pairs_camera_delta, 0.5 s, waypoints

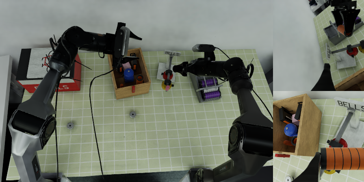R 200 -95 848, -54 -11 84, 84 -9 53, 84. L 0 -148 716, 82 0 57, -15 96 21, 59. Camera 909, 4 -42 -91

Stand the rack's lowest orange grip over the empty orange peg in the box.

R: position x=-90 y=-43 z=-46 rotation rx=+4.2 ry=-18.2 rz=+3.2 grip=-14 | L: rotation rx=+0.1 ry=+0.0 rz=+0.0 grip=+1
